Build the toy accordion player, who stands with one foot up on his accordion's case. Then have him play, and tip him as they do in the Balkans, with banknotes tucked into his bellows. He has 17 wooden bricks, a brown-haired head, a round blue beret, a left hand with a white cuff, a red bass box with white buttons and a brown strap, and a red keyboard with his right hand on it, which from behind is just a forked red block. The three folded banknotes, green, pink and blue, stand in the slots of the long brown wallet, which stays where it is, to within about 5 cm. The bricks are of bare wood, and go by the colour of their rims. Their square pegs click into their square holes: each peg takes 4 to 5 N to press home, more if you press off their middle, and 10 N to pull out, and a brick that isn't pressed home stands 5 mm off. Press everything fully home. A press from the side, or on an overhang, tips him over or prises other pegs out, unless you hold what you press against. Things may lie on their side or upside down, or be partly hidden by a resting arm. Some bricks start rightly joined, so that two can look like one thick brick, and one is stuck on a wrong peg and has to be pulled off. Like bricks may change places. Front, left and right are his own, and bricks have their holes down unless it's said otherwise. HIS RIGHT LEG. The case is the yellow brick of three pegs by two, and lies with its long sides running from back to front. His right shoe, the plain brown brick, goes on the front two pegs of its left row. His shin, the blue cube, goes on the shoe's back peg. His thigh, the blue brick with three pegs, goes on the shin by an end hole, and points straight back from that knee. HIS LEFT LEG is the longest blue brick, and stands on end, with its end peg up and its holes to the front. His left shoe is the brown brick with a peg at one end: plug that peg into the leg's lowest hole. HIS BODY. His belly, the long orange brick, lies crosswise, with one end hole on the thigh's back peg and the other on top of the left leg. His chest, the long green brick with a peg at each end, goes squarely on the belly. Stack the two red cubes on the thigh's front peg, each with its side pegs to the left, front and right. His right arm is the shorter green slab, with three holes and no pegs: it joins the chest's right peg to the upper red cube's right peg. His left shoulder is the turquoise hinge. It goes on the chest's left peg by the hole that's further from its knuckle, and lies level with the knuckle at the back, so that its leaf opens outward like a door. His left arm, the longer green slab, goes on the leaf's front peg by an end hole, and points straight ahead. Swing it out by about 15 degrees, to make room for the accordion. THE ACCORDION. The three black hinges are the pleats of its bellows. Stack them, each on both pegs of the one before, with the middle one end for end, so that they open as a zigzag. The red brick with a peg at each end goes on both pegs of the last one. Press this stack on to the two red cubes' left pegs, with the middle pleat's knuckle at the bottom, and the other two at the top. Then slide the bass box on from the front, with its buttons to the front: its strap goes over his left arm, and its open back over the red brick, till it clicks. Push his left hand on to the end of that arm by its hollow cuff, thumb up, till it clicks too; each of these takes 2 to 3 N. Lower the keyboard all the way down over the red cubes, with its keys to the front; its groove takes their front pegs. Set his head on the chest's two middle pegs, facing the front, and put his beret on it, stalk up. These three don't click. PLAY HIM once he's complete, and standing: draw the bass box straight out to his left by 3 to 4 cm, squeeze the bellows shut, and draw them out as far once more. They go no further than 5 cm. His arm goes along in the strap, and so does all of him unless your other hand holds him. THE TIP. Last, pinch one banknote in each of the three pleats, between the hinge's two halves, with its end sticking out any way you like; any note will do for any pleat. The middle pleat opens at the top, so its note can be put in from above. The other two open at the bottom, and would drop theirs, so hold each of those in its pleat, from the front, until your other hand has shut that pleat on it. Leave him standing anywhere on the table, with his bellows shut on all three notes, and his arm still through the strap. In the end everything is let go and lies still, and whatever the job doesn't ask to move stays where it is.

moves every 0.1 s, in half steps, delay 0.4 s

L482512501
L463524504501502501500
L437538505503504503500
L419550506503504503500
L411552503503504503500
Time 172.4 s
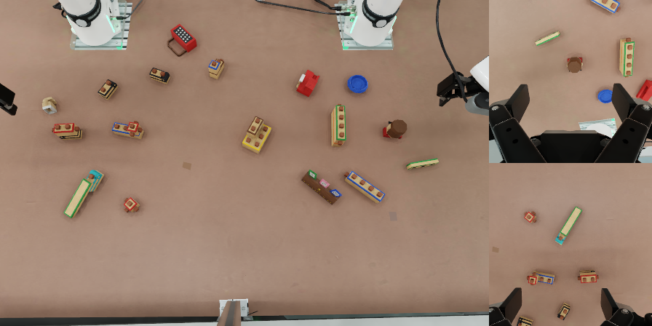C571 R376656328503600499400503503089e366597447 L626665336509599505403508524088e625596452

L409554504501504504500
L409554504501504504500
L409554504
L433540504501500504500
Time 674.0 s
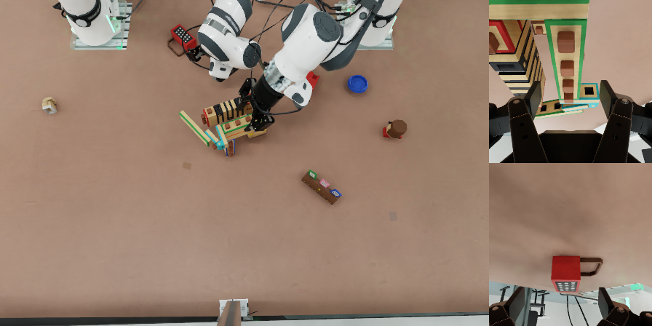C571 R463748446449563559425500434084e413625428 L502713351452586483535500406066e601604441

R489514502 L499502496
R492510500 L500504497
R492510500 L502502496
R492510500
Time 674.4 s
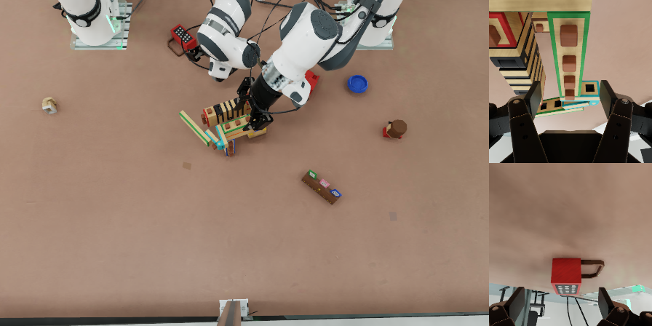C571 R463750447449562559425500434084e413625428 L501712352453586482536500407066e601604441

R492510500
R492510500
R492510500
R492508500
R494504500
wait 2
R499496499
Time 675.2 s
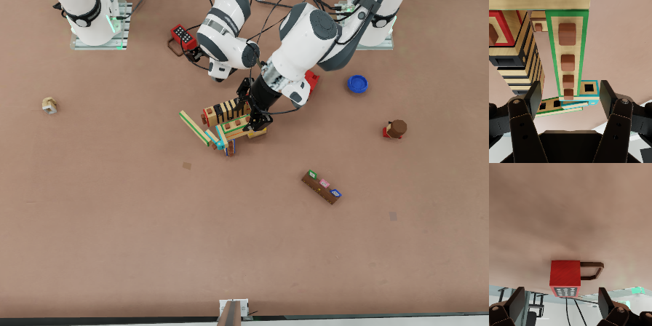C571 R462751447448563558425500433084e414626428 L501712351453586482536500407066e601604441

R499496499
R499496499
R499496499
R499496499
R499496499
R499496499
R499496499
R499496499
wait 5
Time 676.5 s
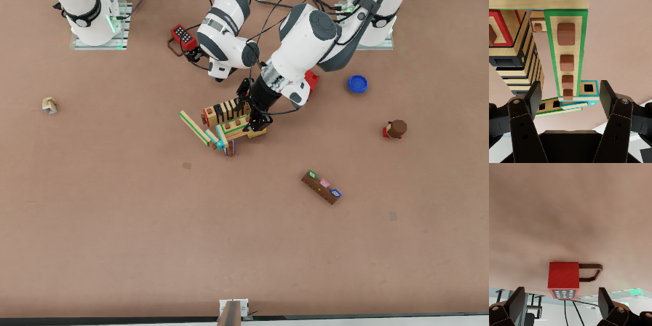C571 R462751447448563557426499433084e414625428 L501712351453586482536500407066e601605441

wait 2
R491512511
R483522520
R480522523
R480522526
R483518523
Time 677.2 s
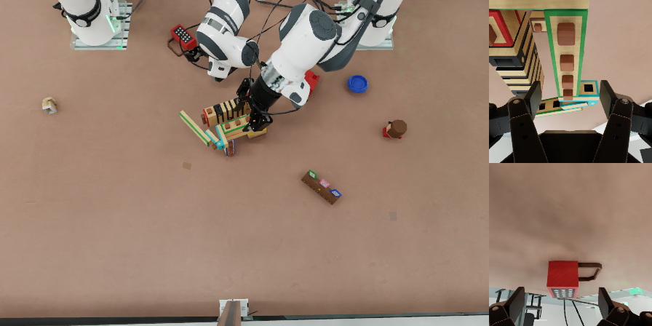C571 R461751447448564557426499433084e414625428 L501712351453586482536500407066e601605441

R488514522
R492512521
R496506517
R498504515
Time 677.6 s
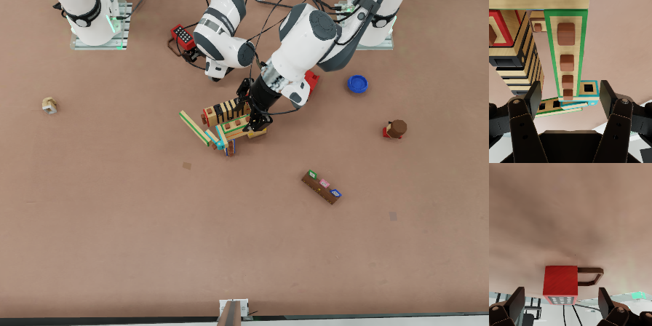C571 R458755450448563557426499433084e414625428 L501712351453586482536500407066e601605441

R498504515
R496506517
R496506517
R499502514
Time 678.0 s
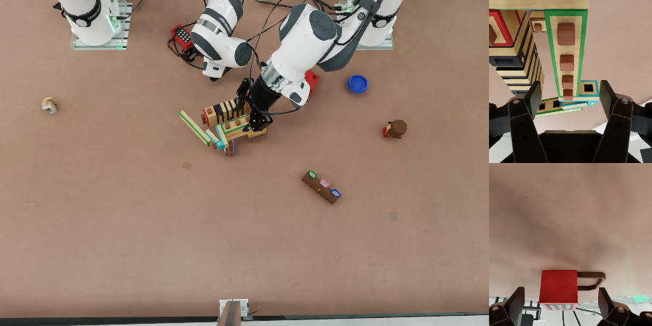C571 R456757451447563557426499433084e414625429 L501712351453586482536500407066e601605441

R502500511
R504496510
R505496509
R505496509
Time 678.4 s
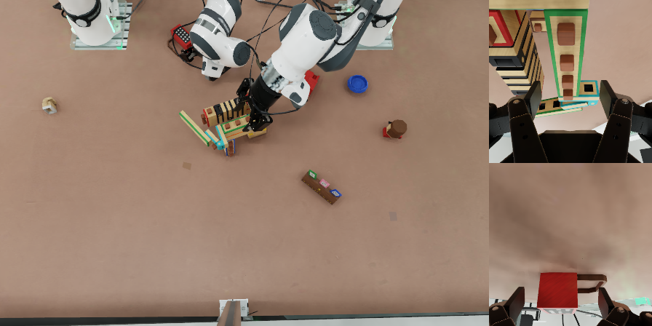C571 R455759452447564557426499433084e414625429 L501712351453586482536500407066e601605441

R505496509
R505496509
R505496509
R505496509
R505496509
R504498507
R504498504
R503498503
R503498503
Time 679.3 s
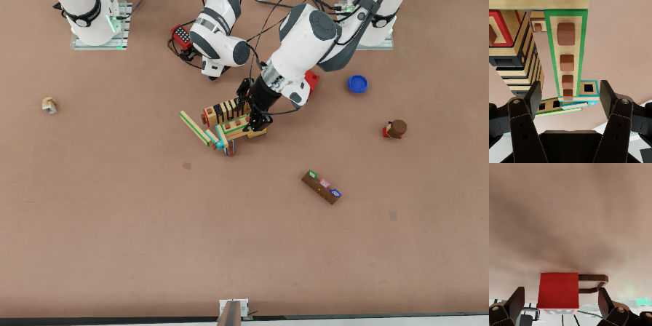C571 R455758453447564556427499432084e414625429 L501712351453586482536500407066e601605441

R503500503
R503500503
R503500503
R503500503
R503500503
R503500503
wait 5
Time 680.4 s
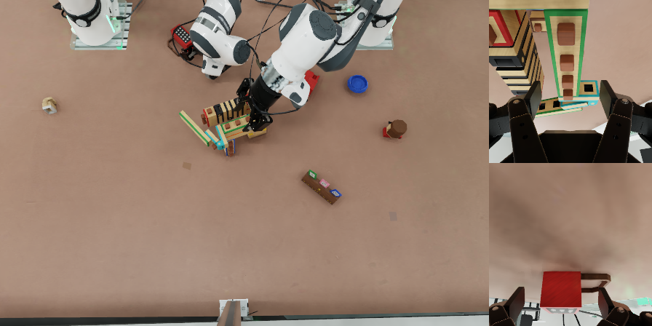C571 R455758454448564557426500432084e414625429 L501712351453586482536500407066e601605441

R499500499500502500460
R499500499500502500460
R499500499500502500460
R499500499500500500460
R500500500500500500460
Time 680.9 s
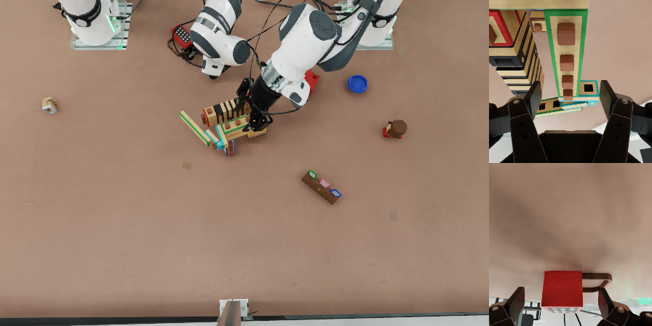C571 R455758454448564557426500433082e414625429 L501712351453586482536500407066e601605441

R500500500500500500460
R500500500500500500460
R500500500500500500460
hold
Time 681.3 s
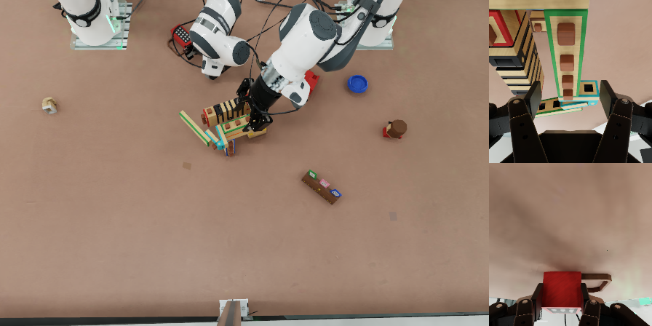C571 R455758454448564557426500433045e414625429 L501712351453586482536500407066e601605441

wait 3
R500480500
R500460500
R501436483492502497490
R499414469483502496490
R495412464480504496490
R493416450472506493490
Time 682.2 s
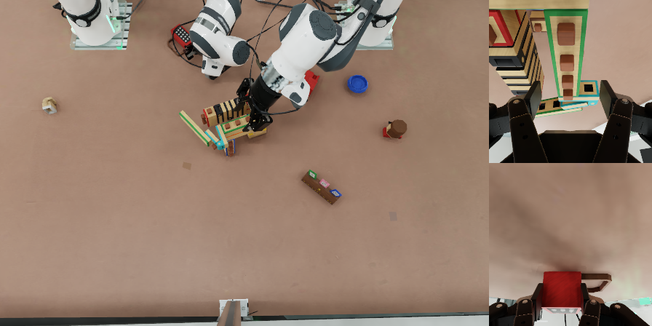C571 R456758454449564557425500433045e413623430 L501712351453586482536500407066e601605441

R492426437465506491490
R491448443469506493490
R494460430465506491490
R494468416458506489490
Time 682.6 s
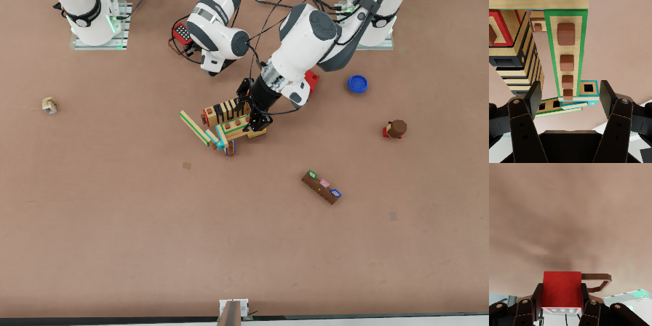C571 R458748448452570553424497435045e408617434 L501712351453586482536500407066e601605441

R494480427464504493490
R493476420462504491490
R496474412458504489490
R495478426465502491490
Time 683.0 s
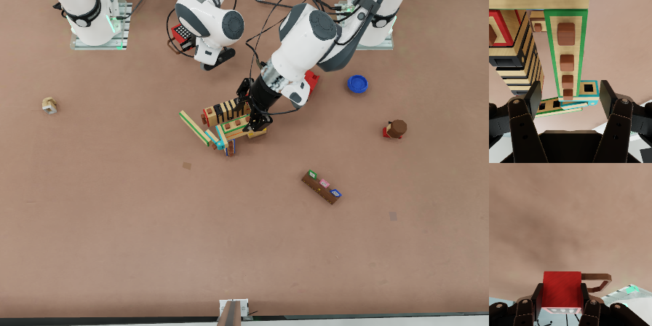C571 R459740440460580544420492441045e400608440 L501712351453586482536500407066e601605441

R495474420462504491490
R497470413460504488490
R498474426465502491490
R497468422462504488490
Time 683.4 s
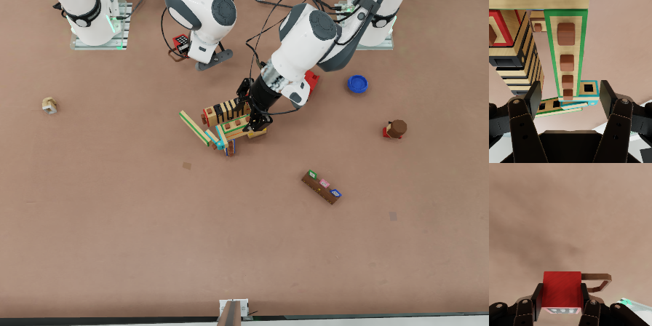C571 R460738429466589531417487446045e395604445 L501712351453586482536500407066e601605441

R499462415458504487490
R498470429465504488490
R498462426462504488490
R500456419458504484490
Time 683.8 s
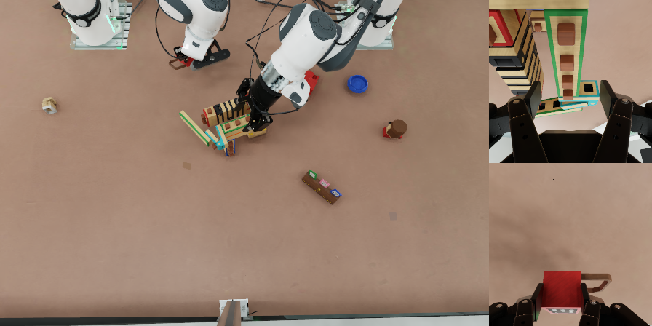C571 R461735419473595517414484452045e390601450 L501712351453586482536500407066e601605441

R499464433465502488490
R498456432462502485490
R497448425458502484490
R498438418453502478490
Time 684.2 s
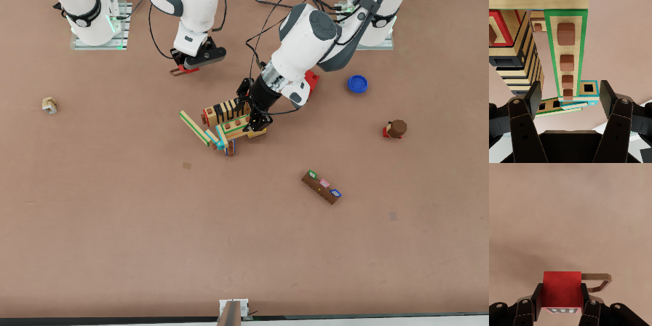C571 R462731409482598501410484459045e385599454 L501712351453586482536500407066e601605441

R498430418452502476490
R495426426450502475490
R493426433452500474490
R490432444450498472490
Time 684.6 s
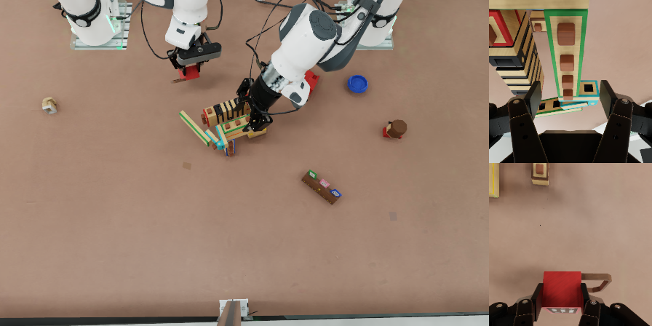C571 R463725399491598484408486464045e380597459 L501712351453586482536500407066e601605441

R487438455452496471490
R486460458455492471490
R488478457459490472490
R495490456471490480490
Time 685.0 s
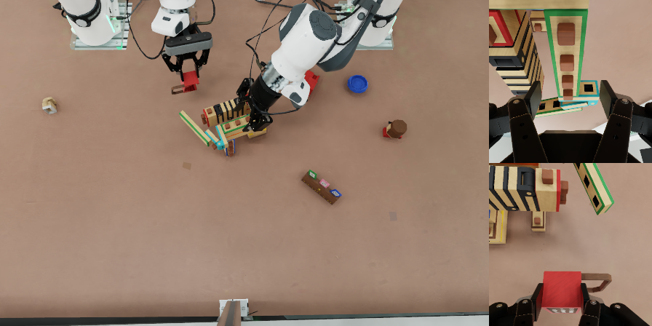C571 R464716388505592461406492468045e374595466 L501712351453586482536500407066e601605441

R504494456483494491490
R515490457490496495490
R527488462493496498490
R533490468493494498490
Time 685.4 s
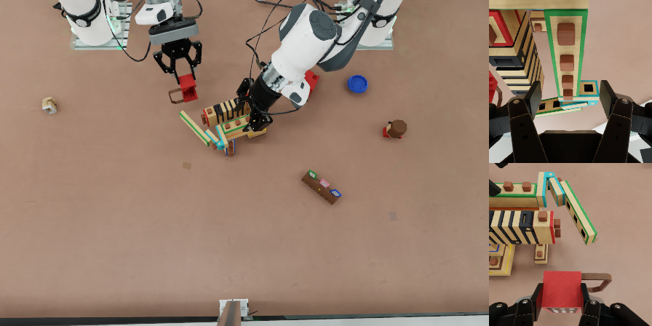C571 R461713383520580444406500466045e371595471 L501712351453586482536500407066e601605441

R534490466494494500490
R534492463496496498490
R535492461
R535492458
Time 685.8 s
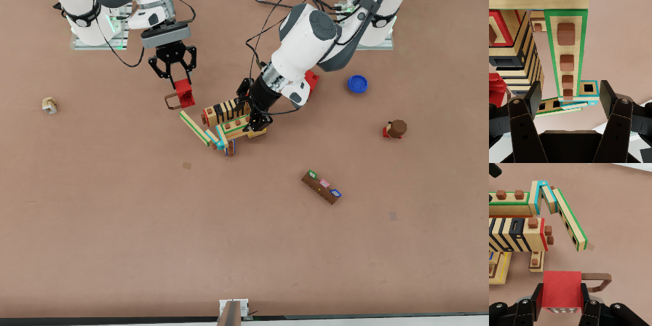C571 R460713380521578442406500466045e372595471 L501712351453586482536500407066e601605441

R533494462
R531494469
R530494473
R527492476
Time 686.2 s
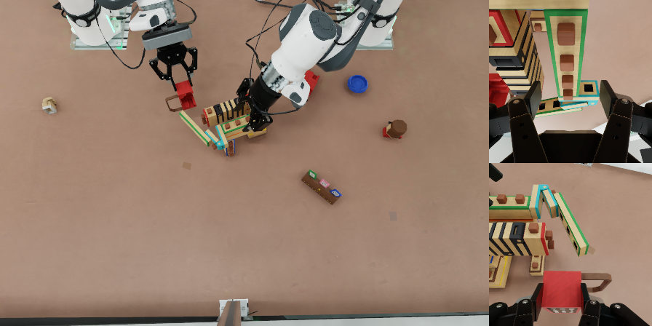C571 R461713378522578441406500466045e372595469 L501712351453586482536500407066e601605441

R525492477
R525490477496496501490
R525490477496496501490
R525490477
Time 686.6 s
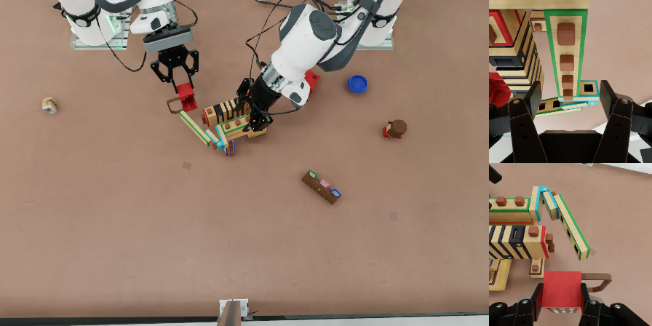C571 R462713377522578442406501466045e373595467 L501712351453586482536500407066e601605441

R525490477
R525492477
R521494478
R514498482
R506500486
R503500489
R501498489
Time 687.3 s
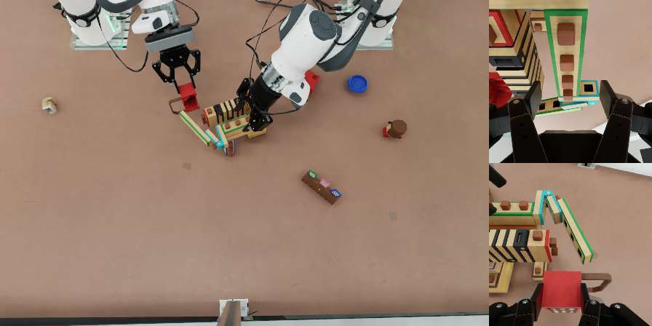C571 R464712375523578441406501465045e374595467 L501712351453586482536500407066e601605441

R501498489
R501498489
R502498490
R502498490
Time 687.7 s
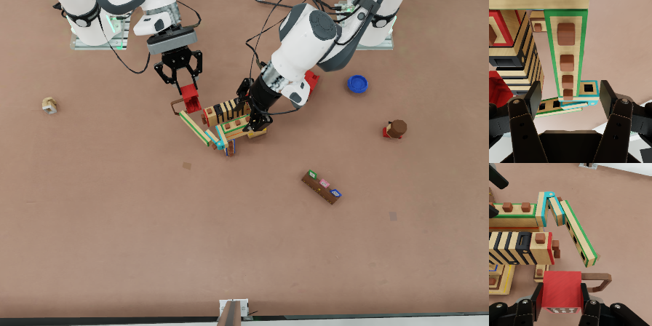C571 R465712375523578442407501465045e374595465 L501712351453587482536500407066e601605441

R502498490
R502498490
R502500493
hold
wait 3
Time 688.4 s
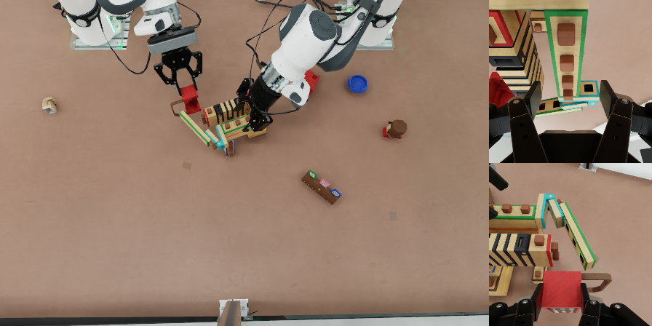C571 R465712374523577441407499464045e374595465 L501712351453587482536500407066e601605441

hold
L493510498
L489520497
L489520497
L485526492499502501500
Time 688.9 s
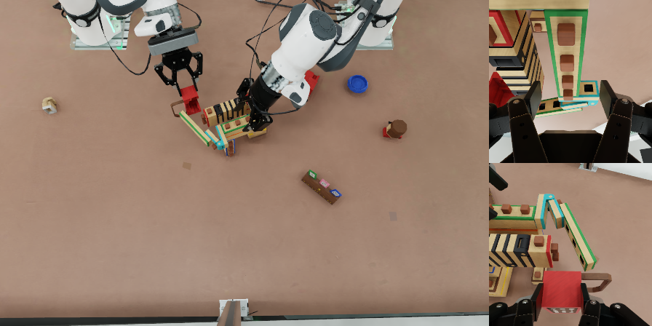C571 R465712374522577441407499464045e375595464 L501712351453587482536500407066e601605441

L481530488
L478532485
L475534485
L472532484
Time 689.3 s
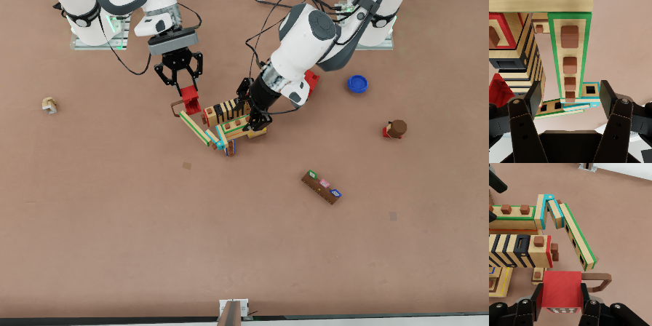C571 R465712374522577441407500464045e375595464 L501713352453587482535500407066e600605441

L472526484499504501500
L471522483
L470520482
L473516479
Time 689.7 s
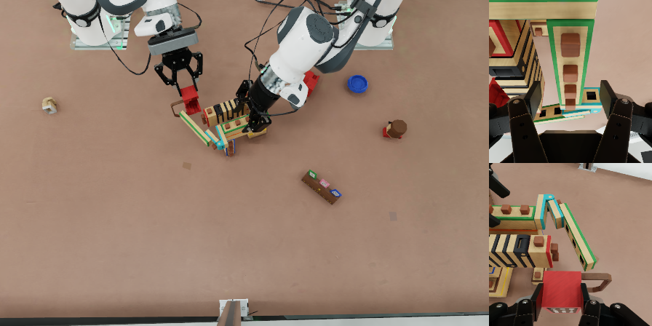C571 R465712374522577441407500464045e375595464 L501716352454587482536500407066e599606440

L476516479
L477512480
L478512482
L478510482
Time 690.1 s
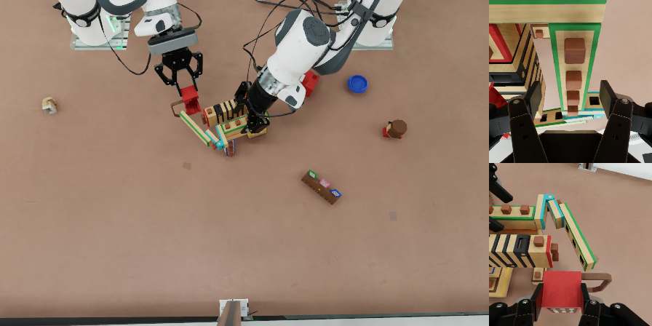C571 R465712374522577441407500464045e375595464 L500718352454587482536500407066e598606439

L478510482
L478510482
L478510482
L480510481
L482510484
L486510488
L490506492
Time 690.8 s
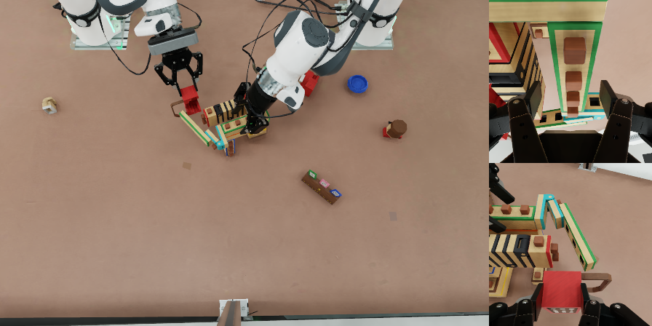C571 R465712374522577441407500464045e375595464 L499718352454587482536500407066e598607438

L492502494
L493500495
L494500497
L494500497
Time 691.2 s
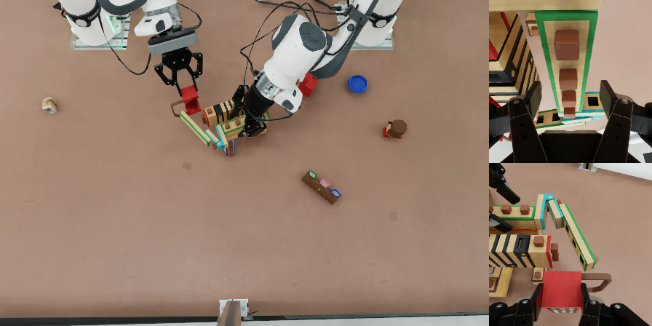C571 R465712374522577441407500464045e375595464 L498720350454587482535499406066e597608437

L494500497
L494500497
L494502497
L494502497
L496502498
L496502498
L496502498
L496502498
L496502498
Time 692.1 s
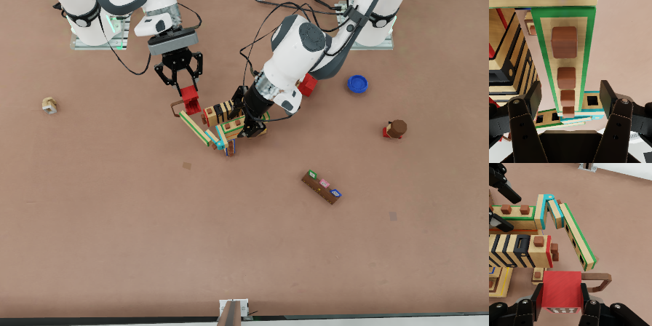C571 R465712374522577441407500464045e375595464 L497719350454587482535499406066e596608437

L497502500499500501460
L501500501499500501460
L501500501500500500460
L504500502500500500460
L504500502501500501465
L504500502501500501468
L504500502501500501468
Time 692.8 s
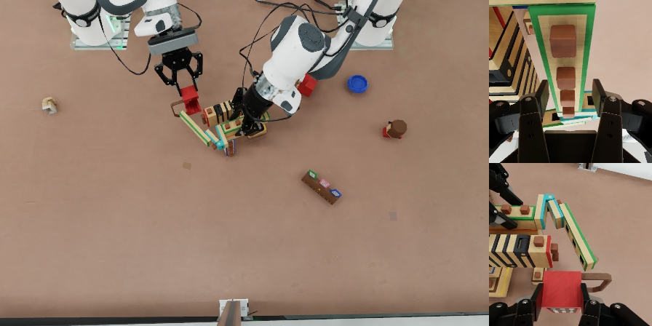C571 R465712374522577441407500464045e375595464 L497720350453587482534498406035e596609436

L504500502500500500468
L504500502
L504500502
L504500502
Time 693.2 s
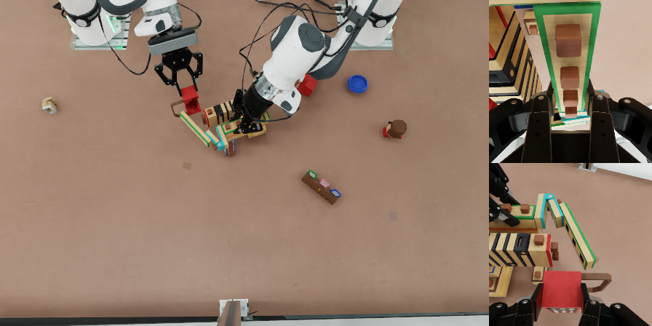C571 R465712374522577441407500464045e375595464 L497720350453586482534498406032e596609436

L504500502
L504500502
L504500502
L504500502
L504500502
L504500502
L504500502
L504500502
L504500502
L504500502
L504500502
L504500502
L504500502
L504500502
L504500502
L504500502
R502498493501500499490 L504500502
R502498487504500499490 L504500502
R505498479 L504500502
R510502475 L504500502
R513506475 L504500502
R514508477
R514510479
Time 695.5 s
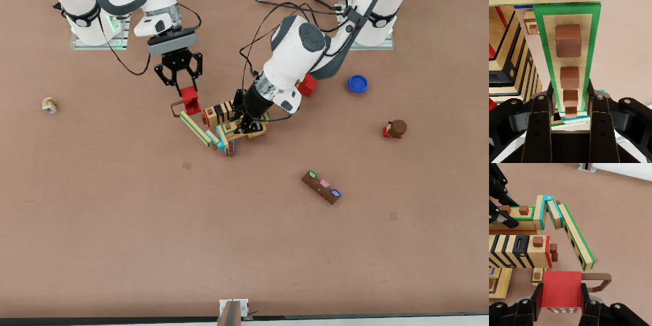C571 R465711372522577440406500465045e375595464 L497720350453586481534498406032e596608436

R512510481
R514508482
R512508484
R511506485
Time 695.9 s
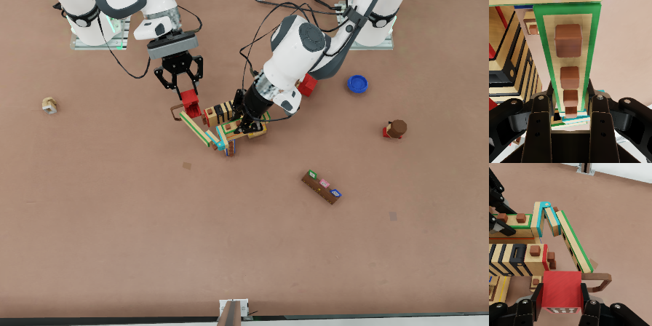C571 R466711369522577440406500465045e375595462 L497720350453586481534498406032e596608436

R506506489
R503506492
R503506494
R502506496
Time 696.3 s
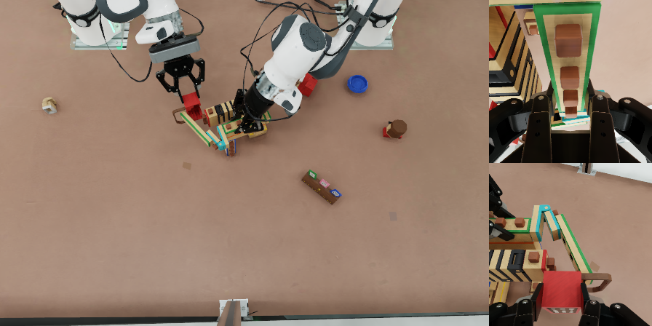C571 R467711367523577441406501465045e376596459 L497720350453586481534498406032e596608437

R503506497
R501506499
R501506499
R501506499
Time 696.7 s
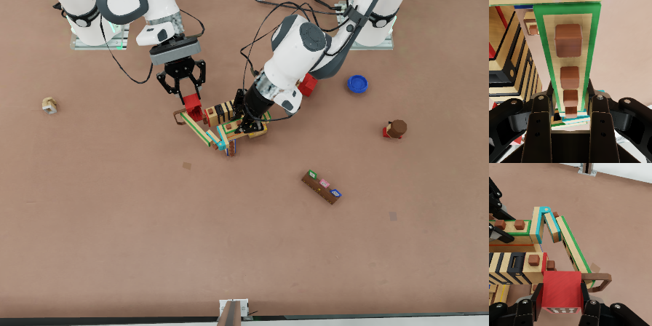C571 R467711366523577441406501465045e376596458 L497720350453586481534498406032e596608437

R501506499
R501506499
R501506499
R503504497
R503504500
R504502502
R503500503
hold
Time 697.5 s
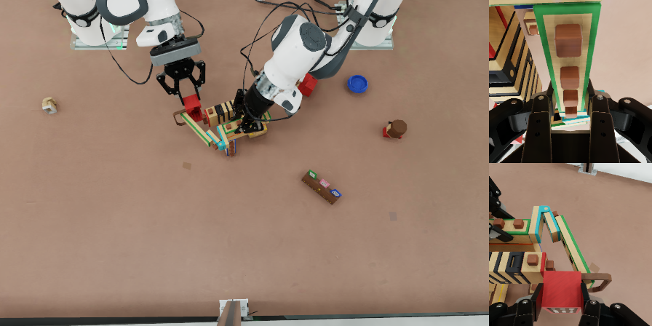C571 R467712366523578442407500464045e376596458 L497720350453586481534498406032e596608437

hold
hold
hold
hold
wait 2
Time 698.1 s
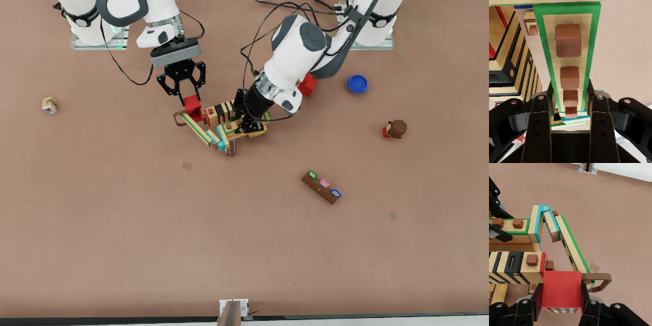C571 R467712366523578442407500464045e377596458 L498720350453586481534498406032e596608437

R510500505
R517502506
R521502508
R524504508
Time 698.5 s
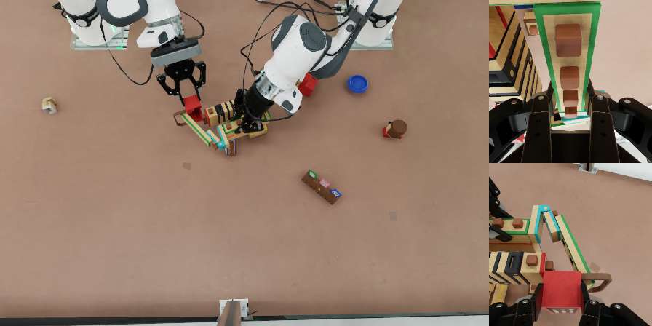C571 R467712366523578442407501464045e377596458 L498720350453586482534498406032e597608437

R525506507
R525506507
R521506505
R519506507
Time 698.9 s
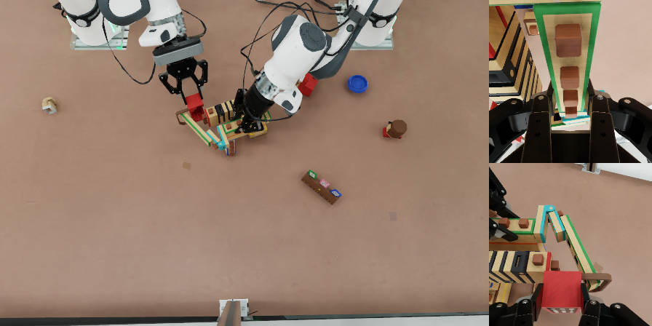C571 R470712367524578442407501463045e377596457 L498720350453586482534498406032e597608437

R519504507
R517504506499506499490
R517504506499506499490
R517504506
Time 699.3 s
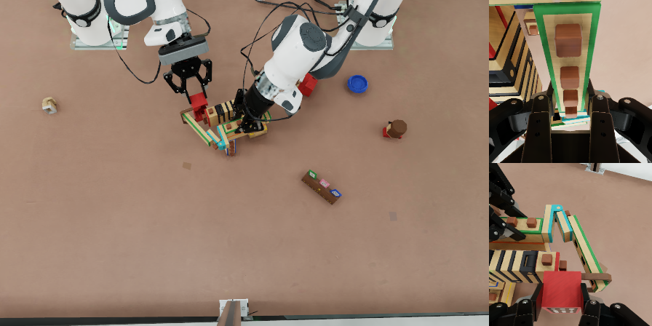C571 R472712368524578443407500462045e378596456 L498720350453586482534498406032e597608437

R514502504
R510502502
R507502499
R506502500
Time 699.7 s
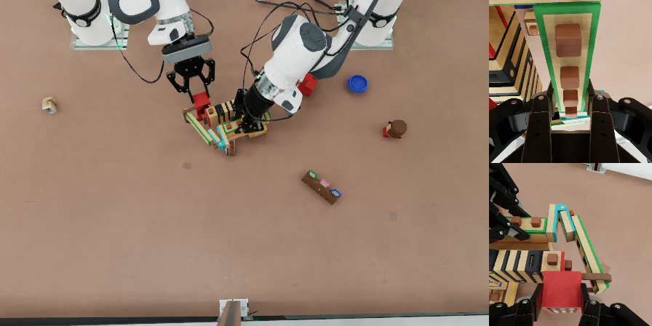C571 R474713369523578442407500463045e379597455 L498720350453587482534498406032e597608437

R506502500
R506502500
R504502502
R503502500
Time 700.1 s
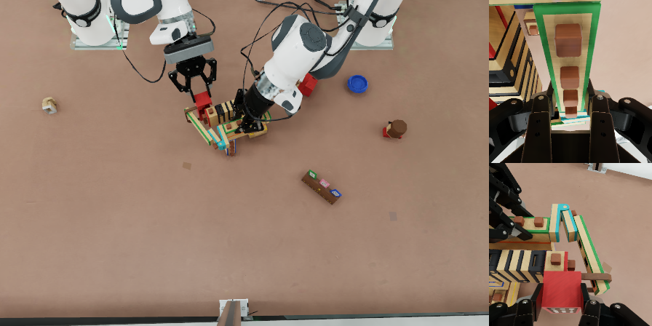C571 R475713369523578442407500463045e379597455 L498720350453587482534498406032e597608437

hold
hold
hold
hold
hold
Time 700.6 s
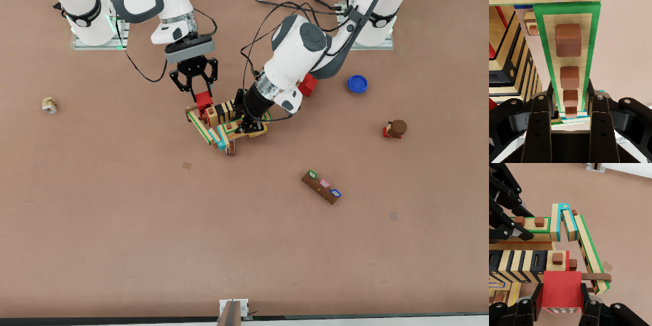C571 R475713369522579442407501465045e379597455 L498720350453587482534498406032e597608437

hold
hold
hold
hold
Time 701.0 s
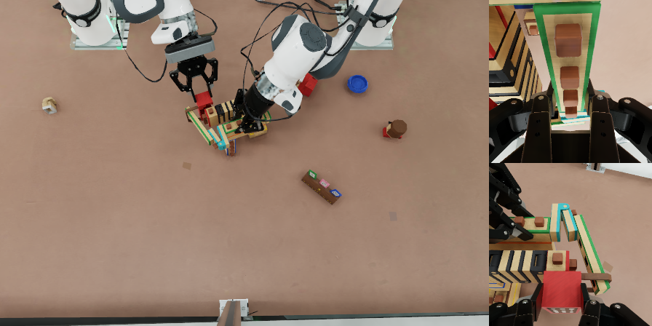C571 R475713369522578442406501465045e379597455 L498720350453587482534498406032e597608437

hold
hold
hold
R503502500
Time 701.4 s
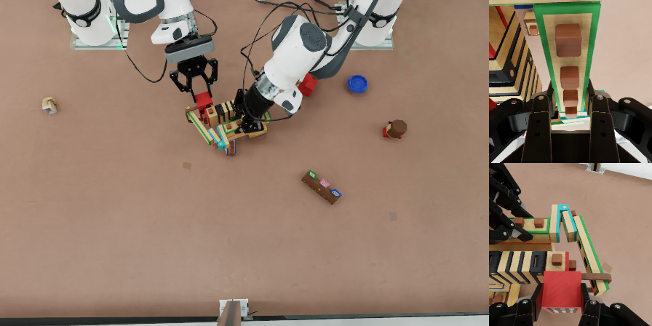C571 R475713369522578441406500465045e379597455 L498720350453587482534498406032e597608437

R503504500
R503504500
R501504499
hold
R502502496
R501500499
